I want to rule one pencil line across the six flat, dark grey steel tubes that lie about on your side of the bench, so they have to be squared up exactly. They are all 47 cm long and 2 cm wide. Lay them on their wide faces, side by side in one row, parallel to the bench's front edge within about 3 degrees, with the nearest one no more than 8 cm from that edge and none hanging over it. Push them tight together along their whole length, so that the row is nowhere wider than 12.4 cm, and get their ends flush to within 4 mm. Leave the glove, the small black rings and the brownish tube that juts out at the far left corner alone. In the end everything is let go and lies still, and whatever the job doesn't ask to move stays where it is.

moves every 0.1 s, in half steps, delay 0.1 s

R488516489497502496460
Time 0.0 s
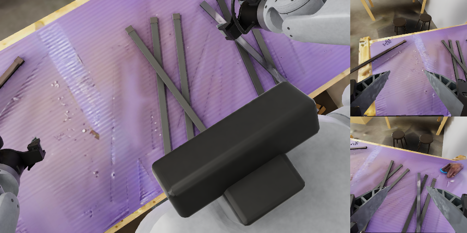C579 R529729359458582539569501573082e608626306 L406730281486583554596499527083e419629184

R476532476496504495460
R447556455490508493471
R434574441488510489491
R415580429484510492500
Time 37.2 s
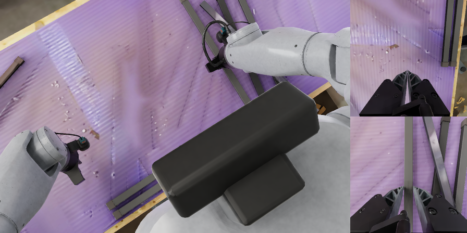C579 R530779347488597523588500548020e575656302 L430769275507600505555500416000e422646220

R507488499
R510500498
R507500499
R504500500
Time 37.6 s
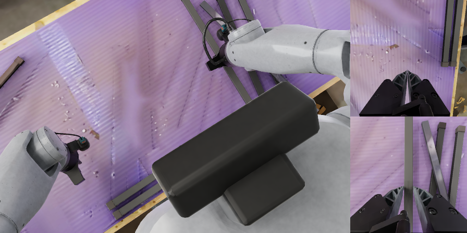C579 R530776347487596523588500548020e580654303 L430769275507600505555500416000e422646220

R504500500
R504500500
R504500500
R504500500
R504500500
R504500500
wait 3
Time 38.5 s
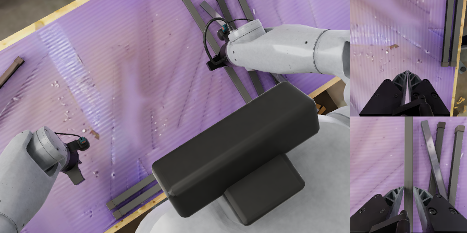C579 R530776347487597523588500548020e580654303 L430769275507600505555500416000e422646220

hold
R493500487500490500490
R484500474500482500490
R472500450500466500490
R464500434500454500490
R461502426498450499490
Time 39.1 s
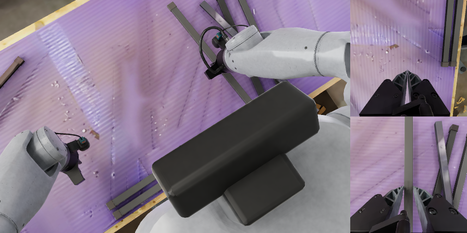C579 R526776340484596521578500562020e581653303 L430769275507600505555500416000e422646220

R460500430500448500490
R454496432499448502490
R455498430499448502490
R454498432502450501490
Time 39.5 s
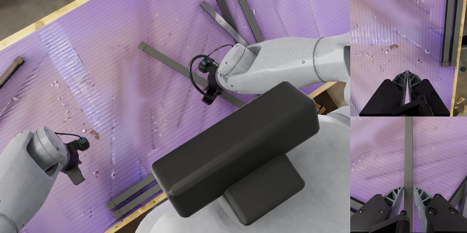C579 R519776325478597513551500586020e581653304 L430769275507600505555500416000e422646220

R452498431500450500490
R446498425499448502490
R449498429499448502490
R448500426499448502490
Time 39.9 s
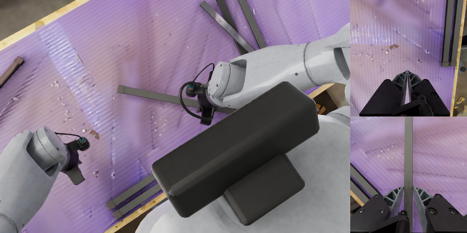C579 R511776311475597504517500599020e577653306 L430769275507600505555500416000e422646220

R447502428499448502490
R447506428499448502490
R449508429501448503490
R450510431501450503490
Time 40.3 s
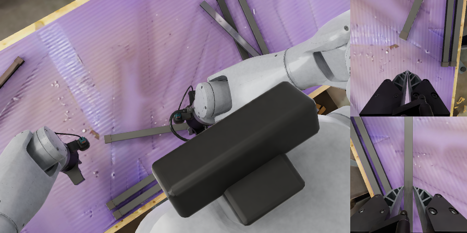C579 R503777296475597495481501598020e568654307 L430769275507600505555500416000e422646220

R450512431499450502490
R456510446499460502490
R460508455501468503490
R475504474502480501490
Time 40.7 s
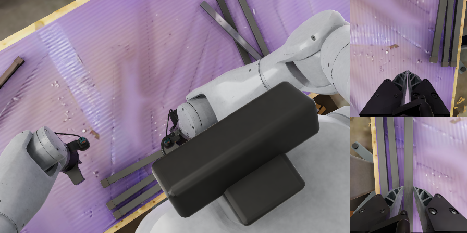C579 R496780284478597487452501588020e558656306 L430769275507600505555500416000e422646220

R482502482500488500490
R488500496
R494500499
R496498500
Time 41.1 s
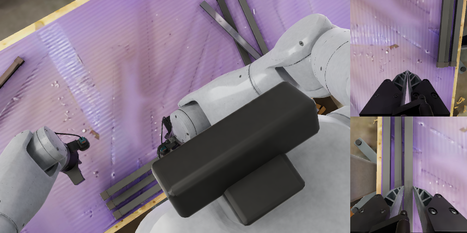C579 R494781281479597486446501584020e554657305 L430769275507600505555500416000e422646220

R496498500
R496500500
R496500500
R496498500
R495498497
R496498500
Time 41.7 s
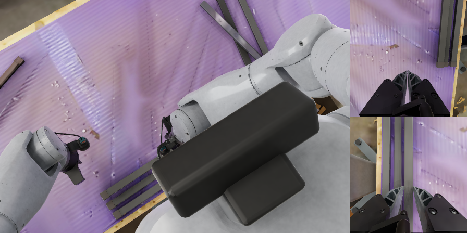C579 R494781281479597486446501584020e554657305 L430769275507600505555500416000e422646220

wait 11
R500506500
R498512499
R502520496
R504522493
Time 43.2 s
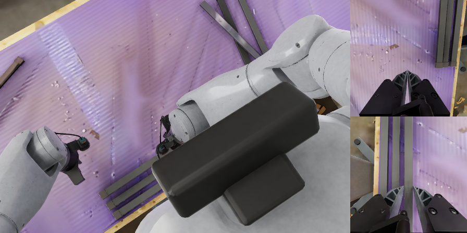C579 R493781282479597486446500584020e553657305 L430769275507600505555500416000e422646220

R504520493
R501516494
R503512495
R503508495
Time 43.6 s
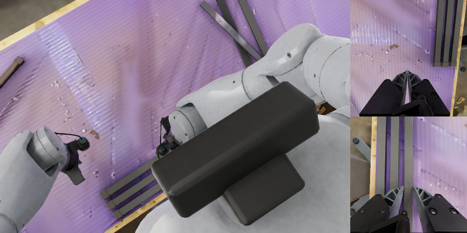C579 R493785282479597486446500584020e550659302 L430769275507600505555500416000e422646220

R503504495500500500514
R503502495500500500506
R505502496
R505502496
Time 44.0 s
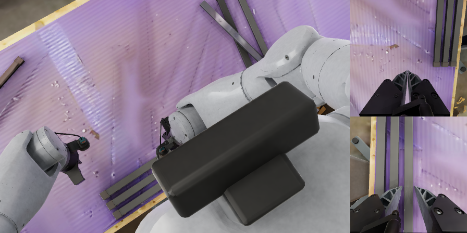C579 R493786282478597486446500584027e550659301 L430769275507600505555500416000e422646220

R505502496
R504502497
hold
hold
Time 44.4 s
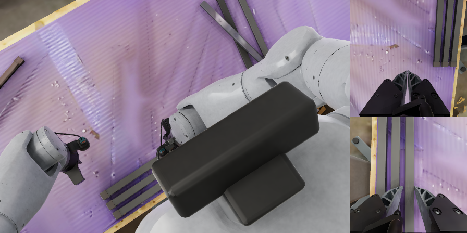C579 R493786281479597486446500584026e550659301 L430769275507600505555500416000e422646220

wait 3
R502486501
R500472500
R505442512500504500500
R512418524502510501500
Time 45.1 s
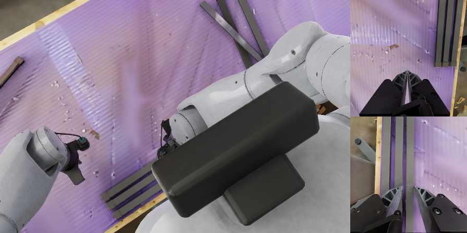C579 R494782280479597485445501584026e553658303 L430769275507600505555500416000e422646220

R541438560501528503515
R570470588499544502515
R594494602501552498509
R593500595499552497500
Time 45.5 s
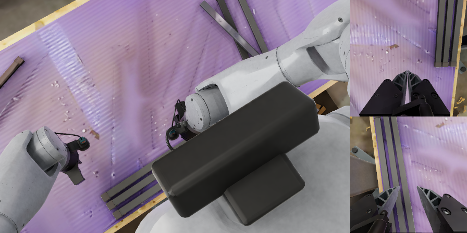C579 R501772291475596491465500594039e568652311 L430769275507600505555500416000e422646220

R592502592499552497500
R593502595501552498500
R594502593501552498500
R594502593501552498500
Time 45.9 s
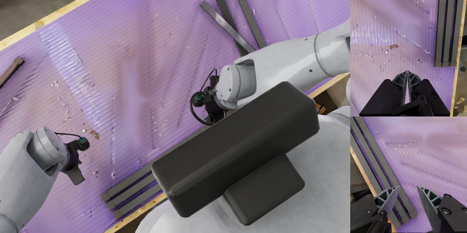C579 R518772309473596499500501600040e582648310 L430769275507600505555500416000e422646220

R593502595501552498500
R593502595501552498500
R593502595502552496500
R591500594502550496500
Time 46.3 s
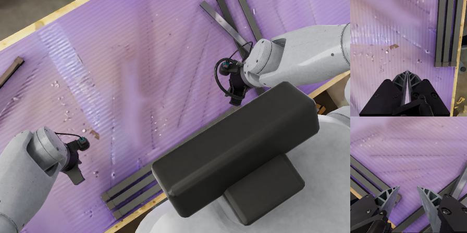C579 R535773327475596509537501593040e590644309 L430769275507600505555500416000e422646220

R586500591501548498500
R583500588500548500500
R569500571501540498500
R556500558503530499500
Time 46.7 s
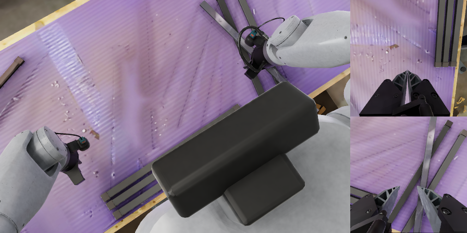C579 R551773344480597516565501576040e593643308 L430769275507600505555500416000e422646220

R532498534500518500500
R517498520500512500500
R503498508
hold
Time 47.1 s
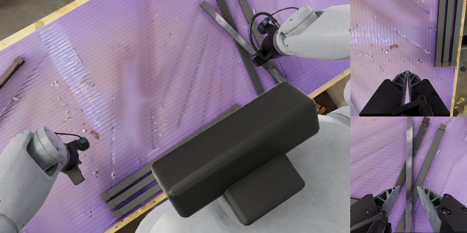C579 R557773350483597519574500567040e593643308 L430769275507600505555500416000e422646220

hold
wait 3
R498512499
R498524499
R496536500
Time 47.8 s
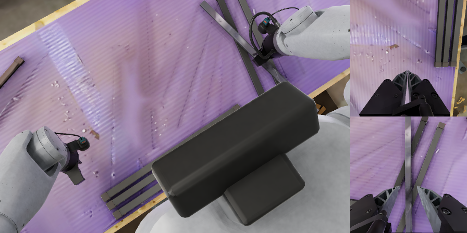C579 R558773351483597519575500566040e592643307 L430769275507600505555500416000e422646220

R496540500
R493536501
R493530501
R494518504
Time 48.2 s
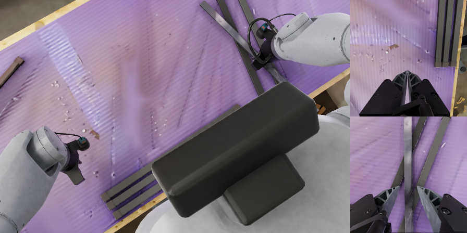C579 R558781350483597519575500566040e585649306 L430769275507600505555500416000e422646220

R495512502
R495504504502498501460
R496500503502498501460
R498498504500498500474
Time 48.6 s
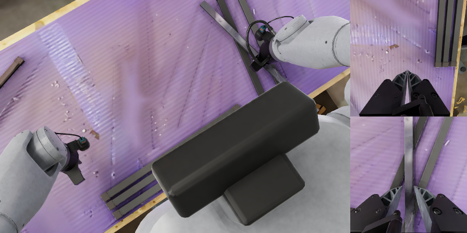C579 R557784350483597519575500566023e581652305 L430769275507600505555500416000e422646220

R498500504500498500482
R500498504500500500481
R498498504500500500481
R498484504
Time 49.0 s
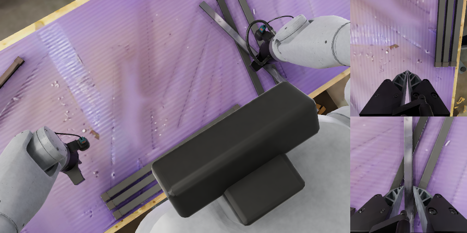C579 R557784350483597519575501567020e582651305 L430769275507600505555500416000e422646220

R499470502
R499452502
R501444498
R499462502
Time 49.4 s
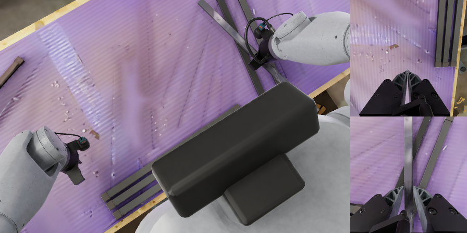C579 R555778349483597518575501567020e587647306 L430769275507600505555500416000e422646220

R505486503
R507498504
R503498504
R503498504
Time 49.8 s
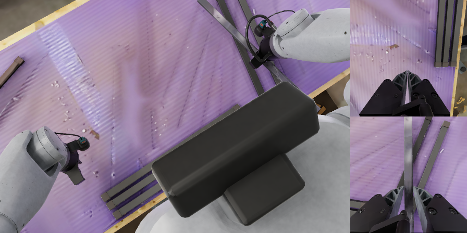C579 R555775349482597519574501567020e591644307 L430769275507600505555500416000e422646220

R503498504
R503498504
R503498504
R503498504
R503498504
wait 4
R484500487502490501490
R469500473502482501490
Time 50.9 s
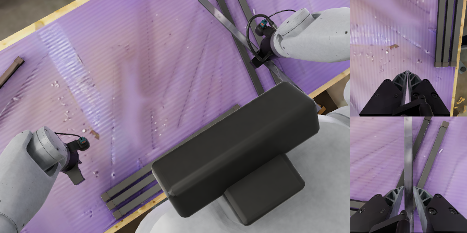C579 R555774349482597519574500568020e591644307 L430769275507600505555500416000e422646220

R444502447500468500490
R427502431498456499490
R413502424497452501490
R407502423499450502490
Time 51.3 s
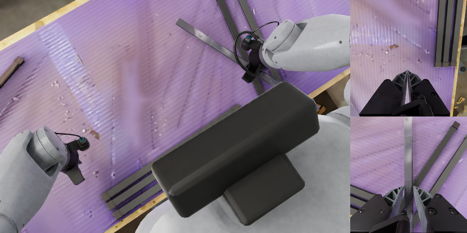C579 R545775339479597515555499583020e591645307 L430769275507600505555500416000e422646220

R406502420499450502490
R404502419499450502490
R404500419499450502490
R404500419499450502490
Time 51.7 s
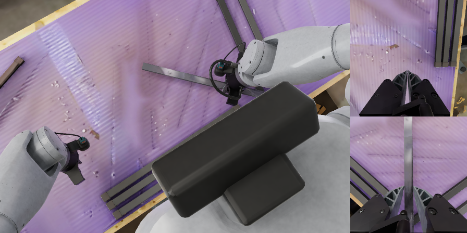C579 R528775324475597506523499597020e585647309 L430769275507600505555500416000e422646220

R404502419499450502490
R403504421499450502490
R403506421499450502490
R405508422499450502490
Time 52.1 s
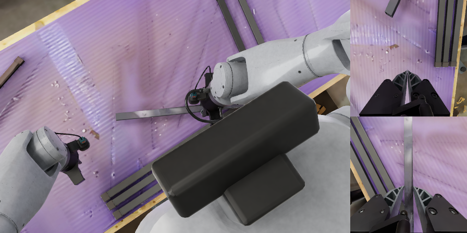C579 R512776308475597497488500599020e574651310 L430769275507600505555500416000e422646220

R407512423499452502490
R408514426500454500490
R423514440500462500490
R433510450501468503490
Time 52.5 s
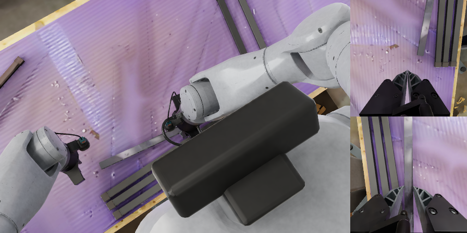C579 R496779294477597488457501590020e559655308 L430769275507600505555500416000e422646220

R458506472501480503490
R473502482499490502490
R489502495
R495500497
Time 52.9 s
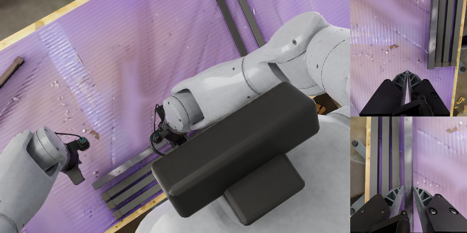C579 R489780289478597486447501585020e551656306 L430769275507600505555500416000e422646220

R496500498
R496500498
R496500498
R497498496
R497498496
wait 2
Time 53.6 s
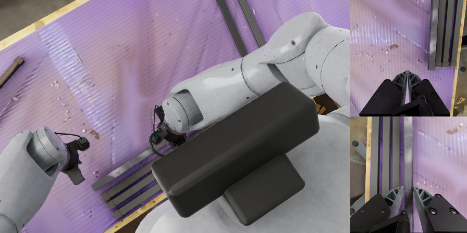C579 R489780288478596485447501585020e550657305 L430769275507600505555500416000e422646220

hold
R500508500
R503516499
R505522496
R505524489
